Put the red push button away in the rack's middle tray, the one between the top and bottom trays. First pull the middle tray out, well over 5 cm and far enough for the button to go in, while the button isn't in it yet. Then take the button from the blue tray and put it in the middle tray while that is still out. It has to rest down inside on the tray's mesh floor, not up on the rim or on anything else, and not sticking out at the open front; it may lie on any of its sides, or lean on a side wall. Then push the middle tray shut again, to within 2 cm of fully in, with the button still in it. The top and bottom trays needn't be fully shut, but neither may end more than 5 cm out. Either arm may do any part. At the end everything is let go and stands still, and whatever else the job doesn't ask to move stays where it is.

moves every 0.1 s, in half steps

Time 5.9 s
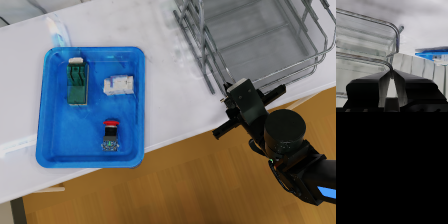C576 R531662303456539581418518446006 L450625228469515594405505468086

R506498502500504500495
R506498502500504500495
R513500482
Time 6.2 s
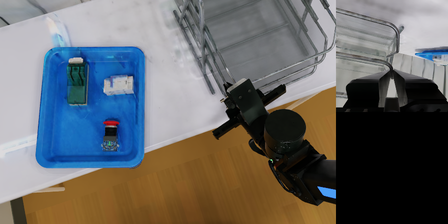C576 R531662303456539581418518446006 L450625228469515594405505468086

R524500460
R531498441
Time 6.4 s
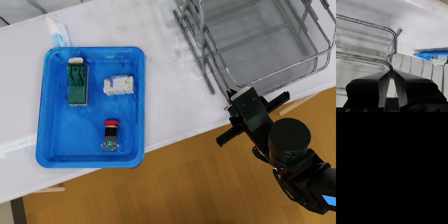C576 R533662298455539581418519446006 L450625228469515594405505468086

R535500436
R526498454
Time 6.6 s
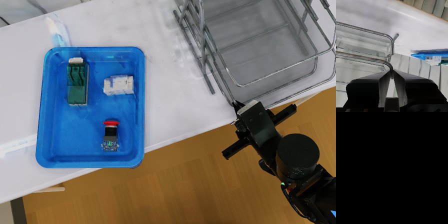C576 R536662292455539580418519445006 L450625228469515594405505468086

R525498456
R529498453
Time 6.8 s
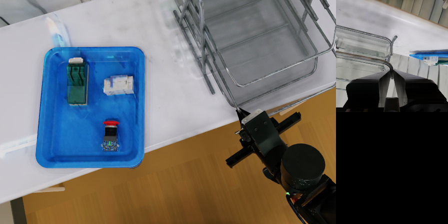C576 R538662287455539580418519445006 L450625228469515594405505468086

R529498453
R518498475
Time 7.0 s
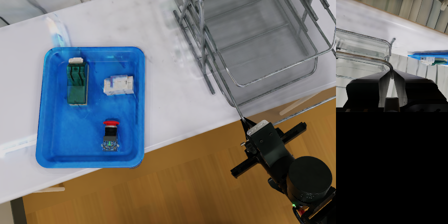C576 R540662283455539580419519445005 L450625228469515594405505468086

R516498480
R517498479
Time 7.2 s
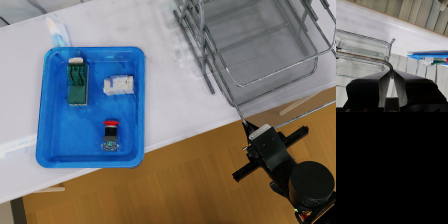C576 R540662281455539580419519445005 L450625228469515594405505468086

R517498479
R515498482
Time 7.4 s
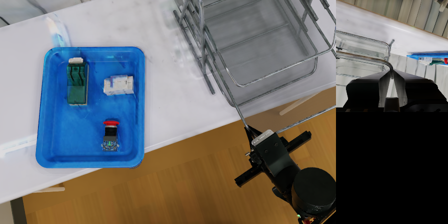C576 R541662279455539580419519445005 L450625228469515594405505468086

R514498486
R513498488
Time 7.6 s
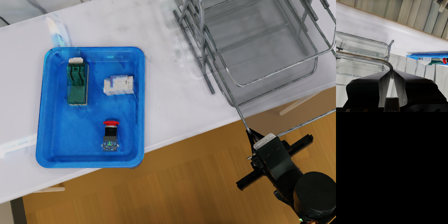C576 R542662277455539580419519445005 L450625228469515594405505468086

R513498488
R513498488
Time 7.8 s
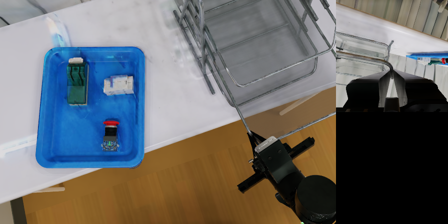C576 R543662276455539580419519445005 L450625228469515594405505468086

R514498490
R510498495501506503530
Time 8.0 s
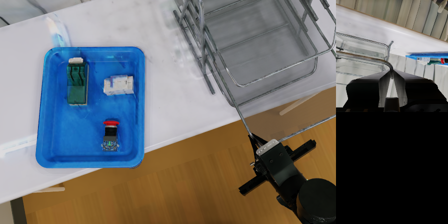C576 R543662275456539581418519446009 L450625228469515594405505468086

R509498499501506503529
R506496502501504503521
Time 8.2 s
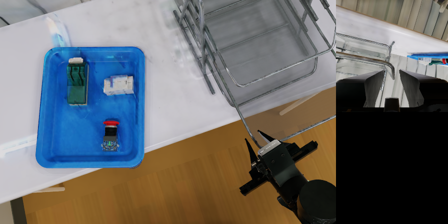C576 R544662275457539581418519447032 L450625228469515594405505468086

R502496501
hold
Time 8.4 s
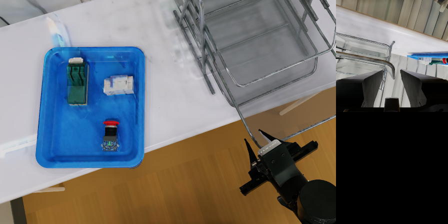C576 R544662275457538581417519447034 L450625228469515594405505468086

hold
hold
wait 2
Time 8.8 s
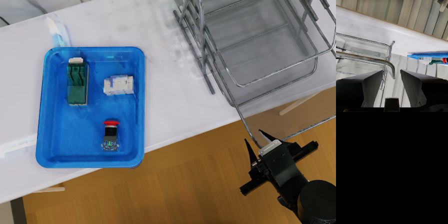C576 R544662275457538581417519447034 L450625228469515594405505468086

hold
hold
R500476496494502500500
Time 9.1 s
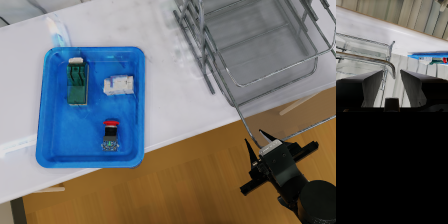C576 R544660275457538582417518448034 L450625228469515594405505468086

R500452489485506501500
R484460485468510499533
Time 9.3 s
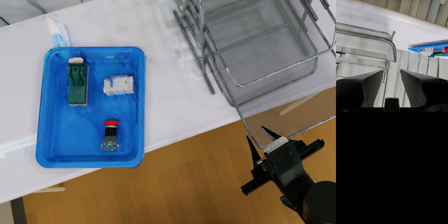C576 R542652275457538582415514449040 L450625228469515594405505468086

R471484480455512494533
R453504484452512492519
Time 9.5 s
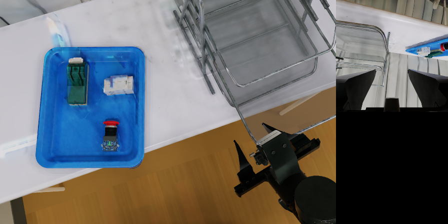C576 R538650274459549577414508450065 L450625228469515594405505468086

R444516489453514495500
R464518495469512497500
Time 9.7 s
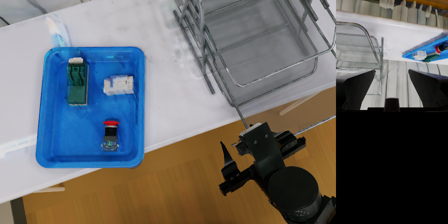C576 R532651273462559572412502452066 L450625228469515594405505468086

R461512496471512498500
R444506500467514498500
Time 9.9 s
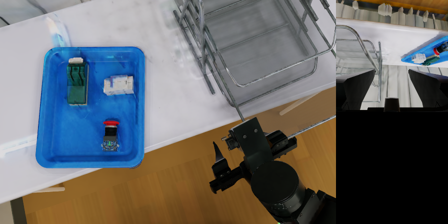C576 R527651273465565567411499455066 L450625228469515594405505468086

R455502500474510501500
R458508497473510498500
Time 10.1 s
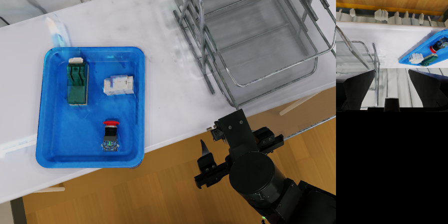C576 R523651273467570563409495458066 L450625228469515594405505468086

R444510496467512498500
R453506495474508501500
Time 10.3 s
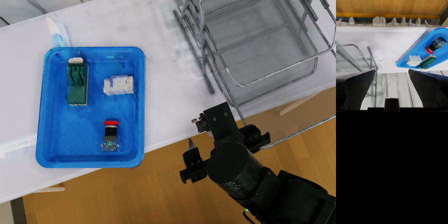C576 R517651274468575558408490462066 L450625228469515594405505468086

R457512494470510499500
R446516496464512499500
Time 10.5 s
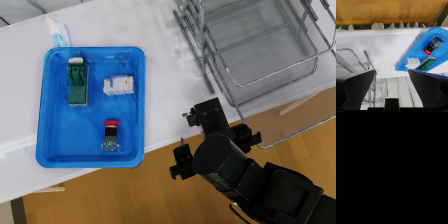C576 R512652274470580552407487466066 L450625228469515594405505468086

R457510494474508501500
R460516493475508499500
